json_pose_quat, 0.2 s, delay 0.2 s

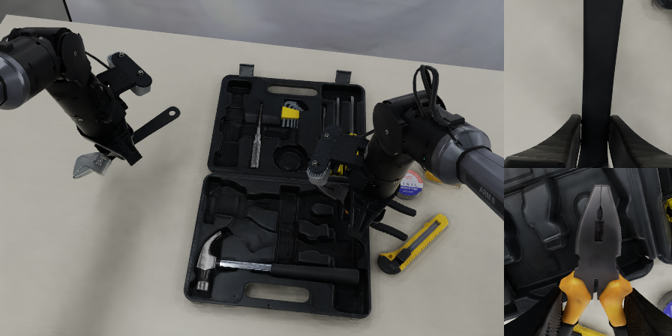R 349 -108 84, 8 3 -100, 96 -27 6, 43. L 376 268 108, 13 -10 -99, -63 -78 -1, 20. Camera -7 -2 715, 52 9 -85, 17 -99 0
{"right": {"position": [0.349, -0.108, 0.084], "rotation": [0.011, 0.797, 0.603, 0.039], "gripper": 0.043}, "left": {"position": [0.376, 0.268, 0.108], "rotation": [0.025, 0.940, -0.332, 0.079], "gripper": 0.020}}

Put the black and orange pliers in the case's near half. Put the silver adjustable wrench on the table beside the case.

{"right": {"position": [0.346, -0.062, 0.077], "rotation": [0.005, 0.743, 0.669, 0.026], "gripper": 0.000}, "left": {"position": [0.380, 0.317, 0.085], "rotation": [0.025, 0.963, -0.262, 0.052], "gripper": 0.000}}
